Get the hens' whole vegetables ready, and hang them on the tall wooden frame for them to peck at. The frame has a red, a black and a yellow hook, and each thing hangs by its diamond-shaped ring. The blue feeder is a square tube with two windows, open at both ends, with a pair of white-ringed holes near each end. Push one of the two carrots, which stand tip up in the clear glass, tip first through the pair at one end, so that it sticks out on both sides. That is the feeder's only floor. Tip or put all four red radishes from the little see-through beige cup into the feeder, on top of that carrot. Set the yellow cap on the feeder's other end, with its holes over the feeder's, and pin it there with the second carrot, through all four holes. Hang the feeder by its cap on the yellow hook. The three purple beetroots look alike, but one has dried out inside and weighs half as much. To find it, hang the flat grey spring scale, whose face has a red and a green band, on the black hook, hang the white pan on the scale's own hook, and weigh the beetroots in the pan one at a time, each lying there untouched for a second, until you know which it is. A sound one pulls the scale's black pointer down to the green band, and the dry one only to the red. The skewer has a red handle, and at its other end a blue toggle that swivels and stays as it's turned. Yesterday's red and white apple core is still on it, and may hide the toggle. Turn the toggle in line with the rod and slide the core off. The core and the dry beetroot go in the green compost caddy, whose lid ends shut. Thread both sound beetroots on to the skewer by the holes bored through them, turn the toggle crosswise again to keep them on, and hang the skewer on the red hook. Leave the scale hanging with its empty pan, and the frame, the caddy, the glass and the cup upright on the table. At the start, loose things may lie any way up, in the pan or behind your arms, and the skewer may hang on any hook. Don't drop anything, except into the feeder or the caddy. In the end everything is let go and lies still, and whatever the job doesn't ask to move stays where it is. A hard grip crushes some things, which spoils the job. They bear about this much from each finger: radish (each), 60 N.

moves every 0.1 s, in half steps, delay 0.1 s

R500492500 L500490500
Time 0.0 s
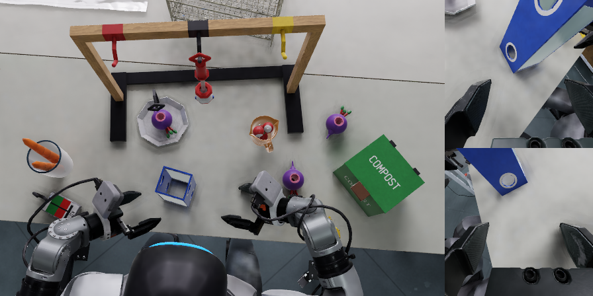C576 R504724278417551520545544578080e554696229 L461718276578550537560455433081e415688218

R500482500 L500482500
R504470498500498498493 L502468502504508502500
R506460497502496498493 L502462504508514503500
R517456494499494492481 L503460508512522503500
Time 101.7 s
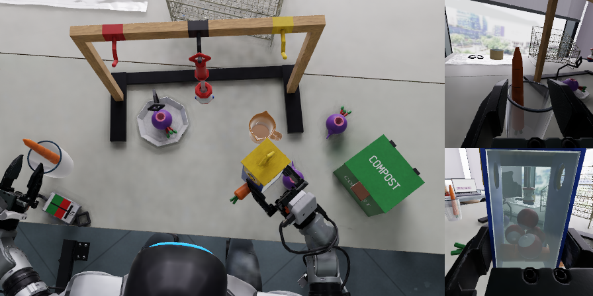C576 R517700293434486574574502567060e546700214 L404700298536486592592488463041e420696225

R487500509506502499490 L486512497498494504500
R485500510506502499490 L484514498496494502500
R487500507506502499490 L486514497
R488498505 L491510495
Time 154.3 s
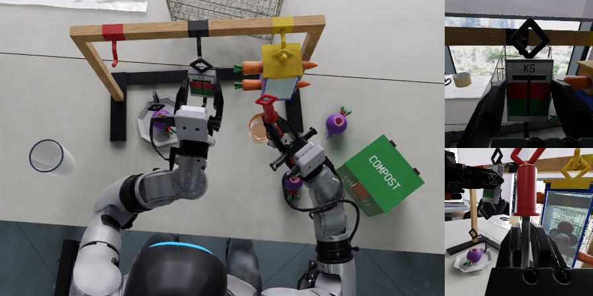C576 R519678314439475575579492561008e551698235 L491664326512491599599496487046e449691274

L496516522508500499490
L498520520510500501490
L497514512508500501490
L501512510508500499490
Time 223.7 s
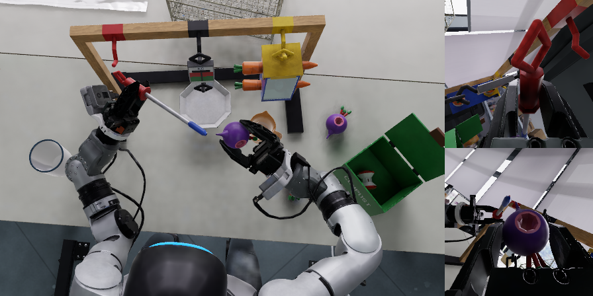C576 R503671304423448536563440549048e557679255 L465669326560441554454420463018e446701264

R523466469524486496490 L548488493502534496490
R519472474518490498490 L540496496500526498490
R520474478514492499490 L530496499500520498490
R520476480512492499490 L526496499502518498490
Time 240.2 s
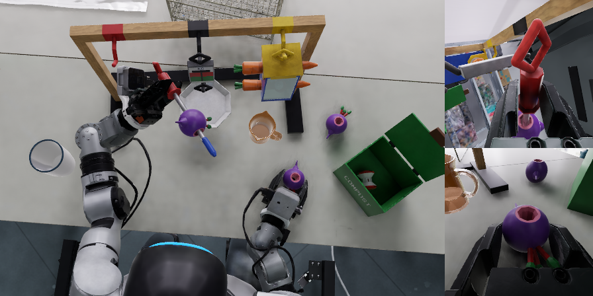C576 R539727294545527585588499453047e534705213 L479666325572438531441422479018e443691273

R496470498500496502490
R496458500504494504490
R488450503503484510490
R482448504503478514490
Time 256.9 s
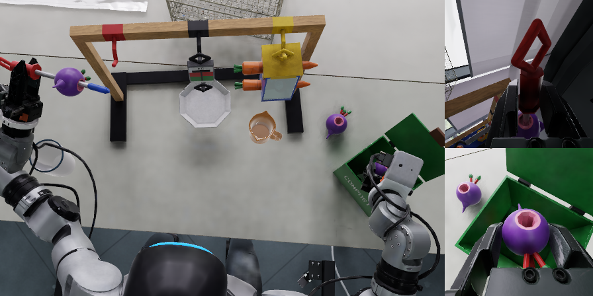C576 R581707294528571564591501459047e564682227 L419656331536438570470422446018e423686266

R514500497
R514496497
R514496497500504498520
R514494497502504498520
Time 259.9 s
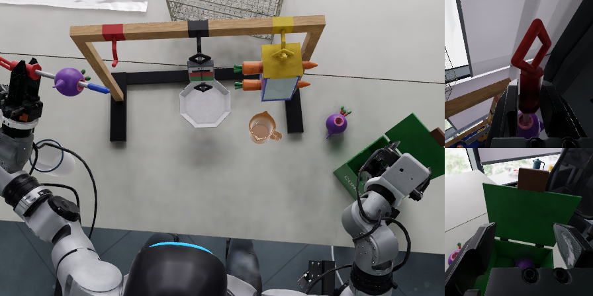C576 R588684296570528566569497428063e559690229 L419656331536438570470422446018e423686266

R517460508522524478500
R513468505516518484500
R510482503511512491500
R504492502506506495500
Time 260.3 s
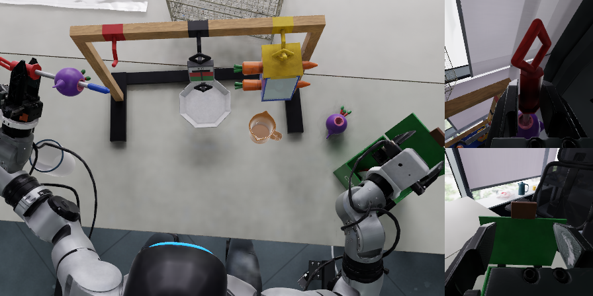C576 R591677298580511559559499419063e558692233 L419656331536438570470422446018e423686266

hold
hold
hold
hold
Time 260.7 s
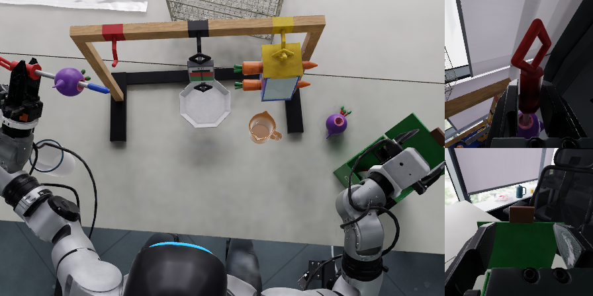C576 R591676298581509557558499418063e558692234 L419656331536438570470422446018e423686266

hold
hold
hold
R502500504500500500495
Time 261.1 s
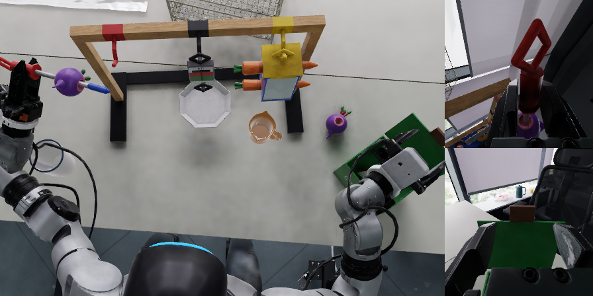C576 R591677298582509557557499418063e557692234 L419656331536438570470422446018e423686266

R507500507500500500495
R517502512500498500495
R522504516500498498495
R520502514500500498495
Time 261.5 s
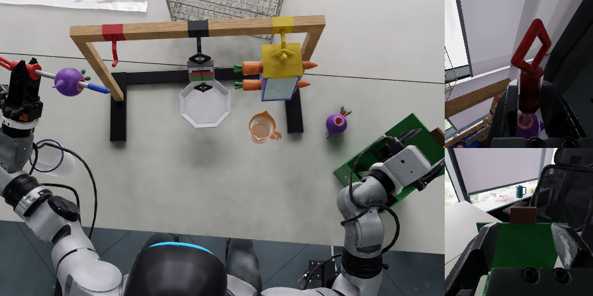C576 R593677299581509557557500418057e557692235 L419656331536438570470422446018e423686266

R515500512500500498495
R515498511500500498495
R515498509
R515498509
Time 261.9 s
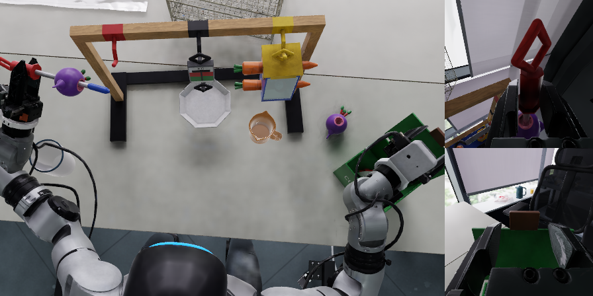C576 R596678301582509557557499418050e558691236 L419656331536438570470422446018e423686266

R513498509
R513498509
R509498505
R504498502
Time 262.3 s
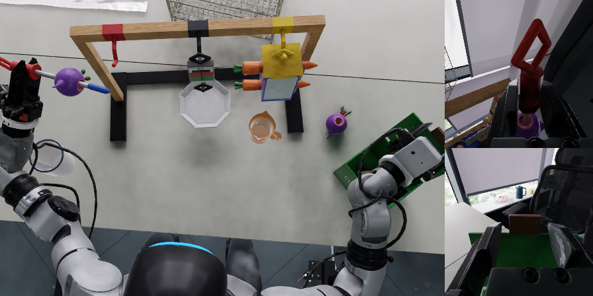C576 R598678303582509557557499418050e558690237 L419656331536438570470422446018e423686266

hold
hold
R502496500500498500495
R502496500500498500495
R502498500500498500495
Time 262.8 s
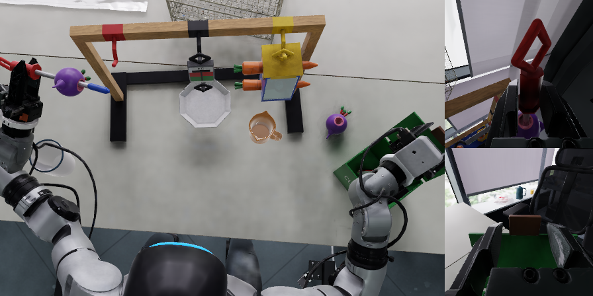C576 R598677303581509557558499418047e558690237 L419656331536438570470422446018e423686266

R500502500500500500495
R500502500500500500495
R500502500500500500495
R500502500500500500495
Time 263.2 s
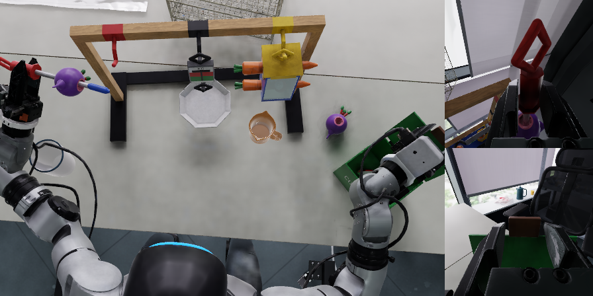C576 R598677303581508558558499418040e558690236 L419656331536438570470422446018e423686266

R500502500500500500495
R500500500500500500495
R500500500500500500495
R500500500500500500495
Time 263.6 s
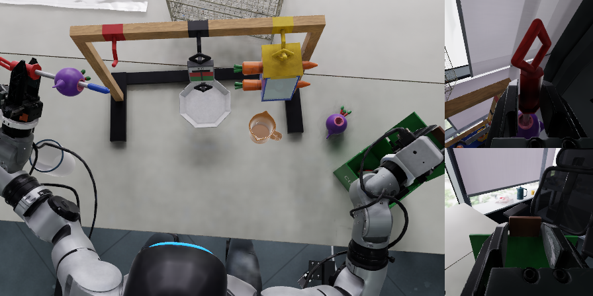C576 R598677303581508558558499419034e558690236 L419656331536438570470422446018e423686266

R500500500500500500495
R500500500500500500495
R500500500500500500508
hold
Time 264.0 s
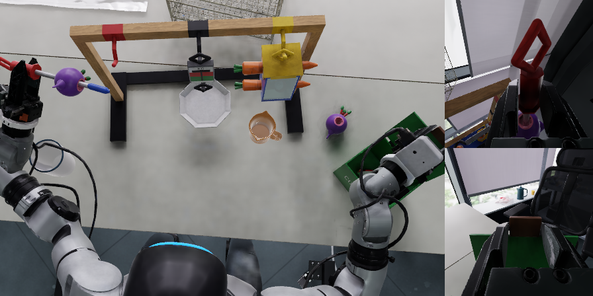C576 R598677303581508558558499419034e558690236 L419656331536438570470422446018e423686266

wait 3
R496500496
R491498493
R478496484502500498500
R470494479504500496500
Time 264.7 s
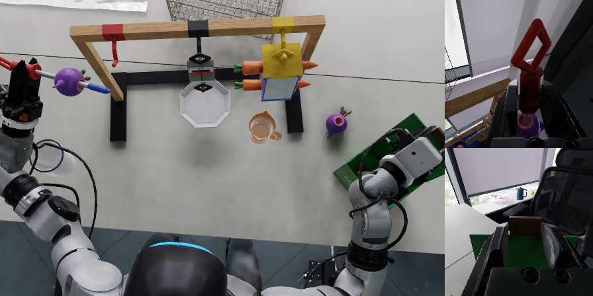C576 R598677303581508558558499419034e558690236 L419656331536438570470422446018e423686266

R457496472506500495500
R450498467505500493500
R446506465505498493500
R444510466505498491500
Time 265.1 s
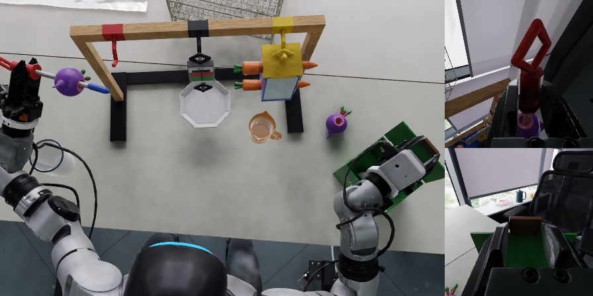C576 R590677297582504558558500418034e556694231 L419656331536438570470422446018e423686266

R446518465507500491500
R446522465507500491500
R449530469507498491500
R453534471505498489500
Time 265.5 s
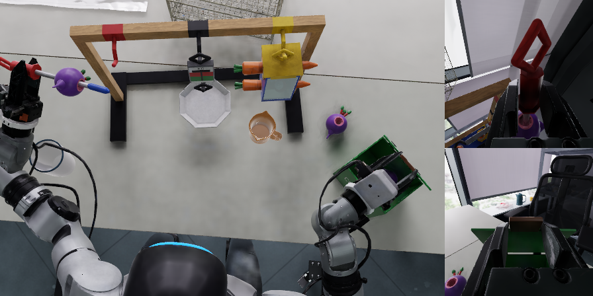C576 R582681291582499558558500418034e552698224 L419656331536438570470422446018e423686266

R457540474507500489500
R459544476507500489500
R464550480507498491500
R468556483503498492500
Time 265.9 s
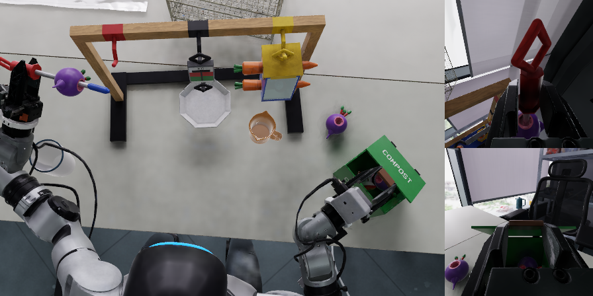C576 R575688286582492557557500418034e546701217 L419656331536438570470422446018e423686266

R479540490501498494500
R483538494501498494500
R485540493
R487544493500500496500
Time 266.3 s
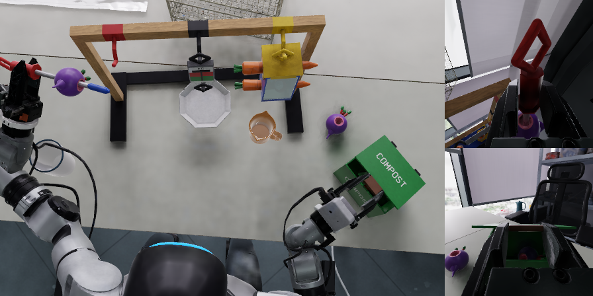C576 R572695284581486557558500418034e542702213 L419656331536438570470422446018e423686266

R489532495
R492528497
R492528499498498498500
R494530499
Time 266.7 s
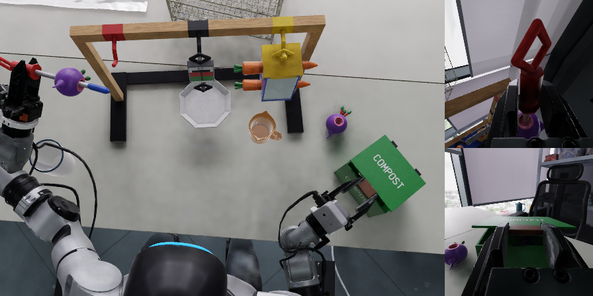C576 R571699284581484557557500418034e540703212 L419656331536438570470422446018e423686266

R494528499
R494524499498500500500
R492524499
R492524499498498500500
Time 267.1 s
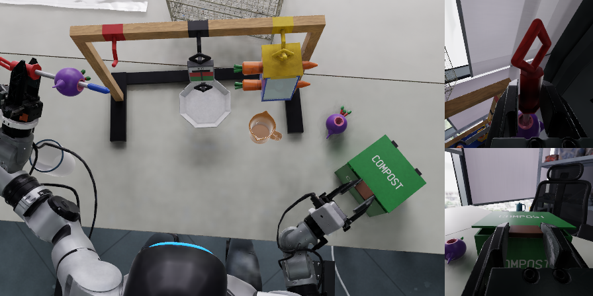C576 R571703284581483557557500418034e539703212 L419656331536438570470422446018e423686266

R492518499
R494512499
R494508499
R494508499
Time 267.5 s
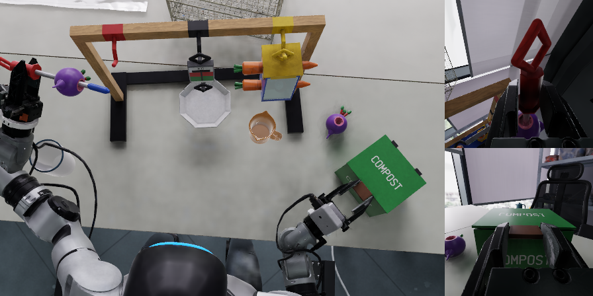C576 R571704284580482557558500418034e538703213 L419656331536438570470422446018e423686266

R494508499
R494508499
R494508499
R494504501
R496502500
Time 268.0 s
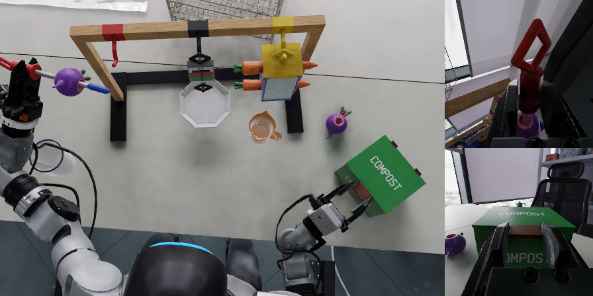C576 R570705283580483557558500418034e538703212 L419656331536438570470422446018e423686266

hold
hold
R498500502500500500490
hold
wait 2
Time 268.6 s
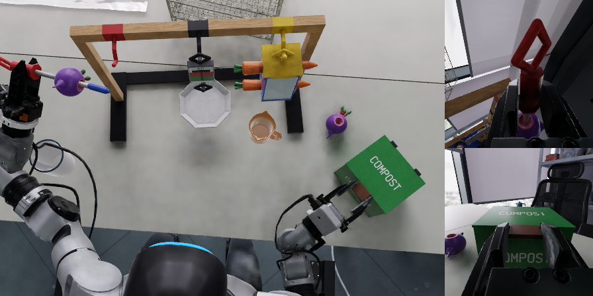C576 R570705283580483557558499418034e538704212 L419656331536438570470422446018e423686266

hold
R500500500500500500514
hold
R502500500500500500496
R504496498504502500491
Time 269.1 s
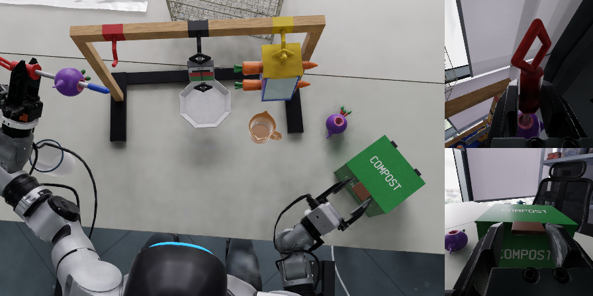C576 R570706284580484558558498419043e538704212 L419656331536438570470422446018e423686266

R504496498504502500495
R502496500
R502496500
hold
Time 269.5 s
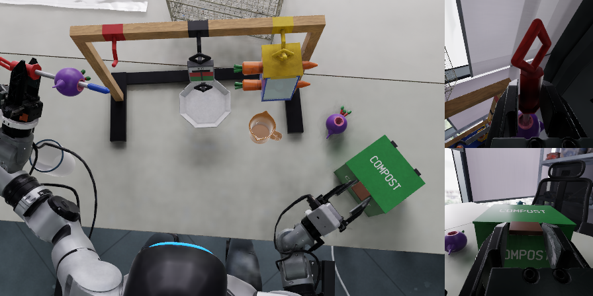C576 R570706283580484557558499419036e538704212 L419656331536438570470422446018e423686266

R500498502500500500517
R500498502500500500517
R500498500500500500510
hold
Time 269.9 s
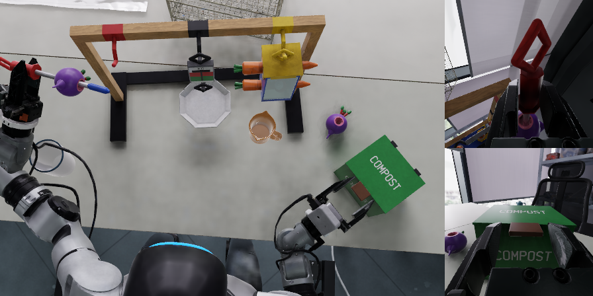C576 R570706283580483557558499419051e538704213 L419656331536438570470422446018e423686266

hold
hold
hold
R496500496
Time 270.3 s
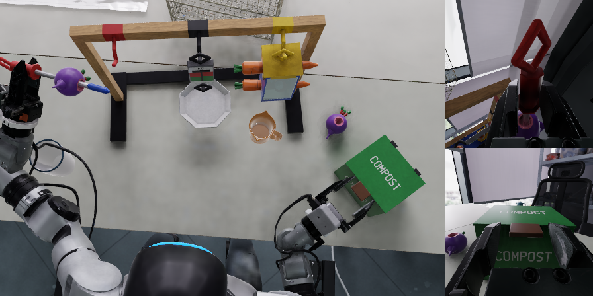C576 R570705284580483557558500419052e538704212 L419656331536438570470422446018e423686266

R493498495
R481496488500500500505
R470492483498498498505
R460488484498494500505
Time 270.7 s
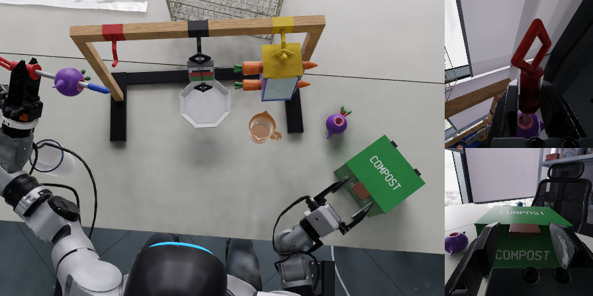C576 R568705282580483557558499419055e537703211 L419656331536438570470422446018e423686266

R454484487496492500500
R452482505494486503507
R452482521490482503506
R453486547485478508507
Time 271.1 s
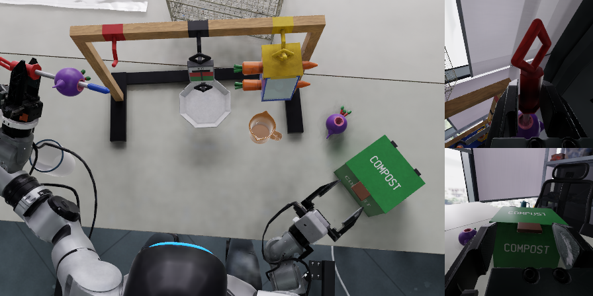C576 R561702281577485562562497422062e536703209 L419656331536438570470422446018e423686266

R452490565479478510505
R467498552483484510500
R473508553479488512505
R476514563478492516505
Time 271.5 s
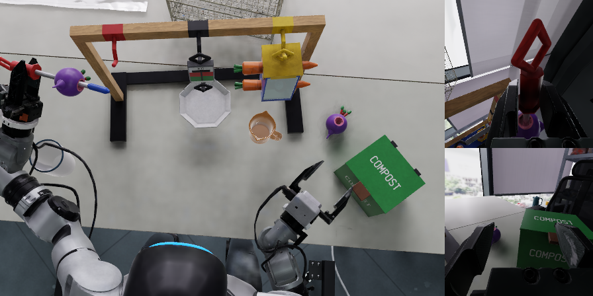C576 R555699290570493571570493429069e537705215 L419656331536438570470422446018e423686266

R479514567480492518500
R487526566476496521500
R493536569472502523500
R494536559476502521500
